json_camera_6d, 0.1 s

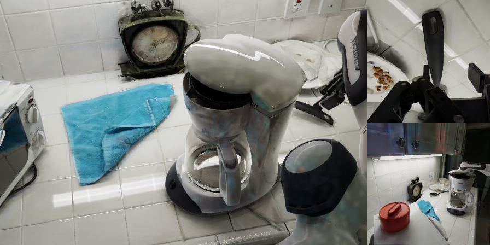R 339 -57 1212, -42 44 79, -47 65 -60, 56. Camera 920, 0 -69 -72
{"arm": {"position": [0.339, -0.057, 1.212], "rotation": [0.780, 0.623, 0.062, -0.467, 0.646, -0.604], "gripper": 0.056}}

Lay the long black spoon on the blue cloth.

{"arm": {"position": [0.341, -0.056, 1.215], "rotation": [0.788, 0.612, 0.063, -0.458, 0.652, -0.604], "gripper": 0.056}}
